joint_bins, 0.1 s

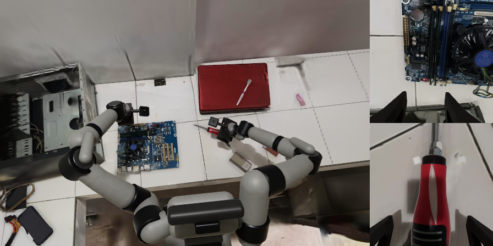R joints -43 55 -70 -102 29 32 -19, 414 -165 55, 24 32 -92, 90 -43 9, 70. L joints 40 149 48 -112 53 21 -52, 466 281 171, 0 0 -100, -100 -3 0, 35. Camera -33 45 1291, 38 -2 -92, -9 -100 -1

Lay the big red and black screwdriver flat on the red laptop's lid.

129 126 129 130 128 128 129 203 128 128 128 128 128 128 128 103
